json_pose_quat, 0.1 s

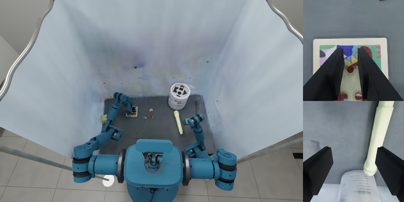R 417 -300 123, 26 5 -96, -19 98 0, 54. L 564 205 33, 2 -40 -92, -100 -5 0, 16. Camera -124 6 1382, 51 2 -86, 4 -100 0
{"right": {"position": [0.417, -0.300, 0.123], "rotation": [0.132, -0.096, 0.986, 0.012], "gripper": 0.054}, "left": {"position": [0.564, 0.205, 0.033], "rotation": [0.141, 0.708, -0.675, 0.148], "gripper": 0.016}}

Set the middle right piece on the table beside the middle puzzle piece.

{"left": {"position": [0.565, 0.218, 0.031], "rotation": [0.146, 0.705, -0.677, 0.153]}}
